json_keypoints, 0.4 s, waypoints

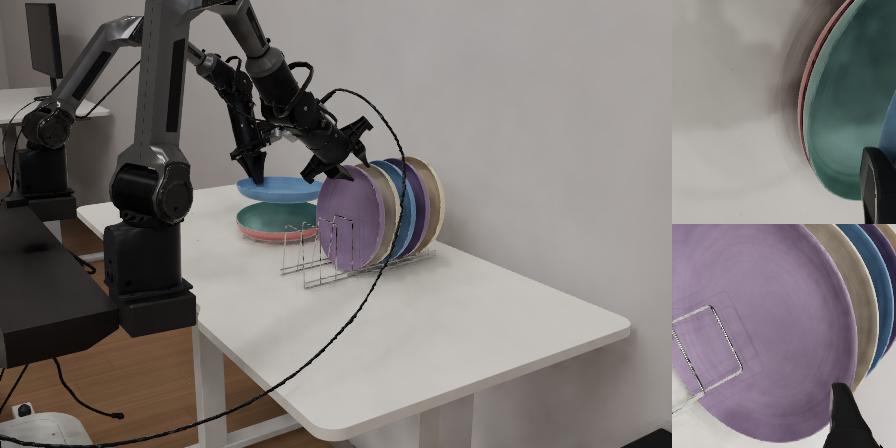R 424 -142 214, 76 28 -58, 64 -37 67, 29. L 446 293 104, 3 -38 -92, 13 -91 38, 3. Camera -292 -1201 498, 51 81 -29, 84 -54 0
{"right": {"points": [332.2, -175.7, 283.5, 408.1, -132.3, 197.6, 439.9, -150.8, 230.5]}, "left": {"points": [442.3, 338.5, 214.8, 447.6, 282.1, 108.4, 444.5, 303.3, 99.5]}}

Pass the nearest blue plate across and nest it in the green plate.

{"right": {"points": [332.2, -175.3, 283.2, 408.3, -132.1, 197.3, 440.3, -150.7, 230.8]}, "left": {"points": [434.9, 325.9, 187.6, 445.1, 280.1, 76.7, 442.9, 299.0, 70.5]}}
